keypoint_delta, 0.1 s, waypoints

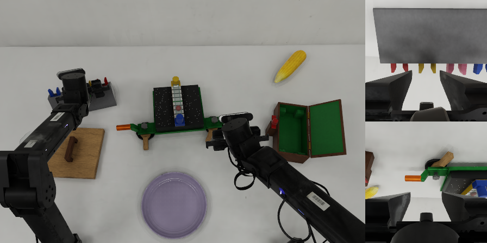R 129 754 362, -7 70 71, -100 0 -9, 53. L -351 789 560, -20 58 79, -97 0 -25, 49. Camera 885, -2 88 47, 100 2 0

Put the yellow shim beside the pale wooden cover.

R501501500504499500495498500 L497515515503499502494499500
